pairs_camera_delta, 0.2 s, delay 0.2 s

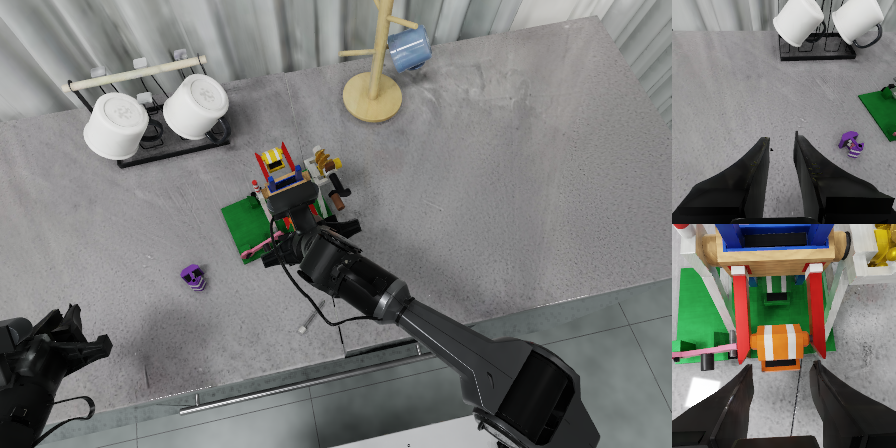R -50 15 737, -20 -13 97, 92 -37 14, 44. L -366 127 580, -16 -51 85, 98 -19 7, 18. Camera 759, -1 -40 -92

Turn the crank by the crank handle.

R: position x=+6 y=+3 z=-22 rotation rx=+0.1 ry=-0.2 rz=+0.0 grip=+1 | L: position x=+0 y=+0 z=+0 grip=-1
